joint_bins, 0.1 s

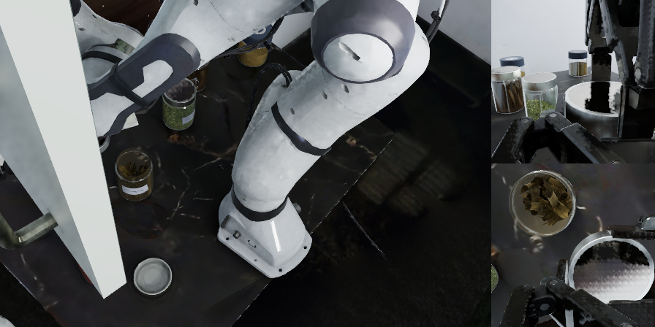R joints 26 -20 9 -162 5 141 45, 295 -100 158, 0 0 -100, 28 96 0, 88. L joints -4 30 -18 -136 -86 98 -18, 299 -106 159, -37 -93 0, -93 37 0, 77. Camera -227 121 1004, 29 -44 -85, -67 -73 15

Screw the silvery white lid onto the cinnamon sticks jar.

128 128 128 128 128 128 128 255 128 128 128 128 128 128 128 108
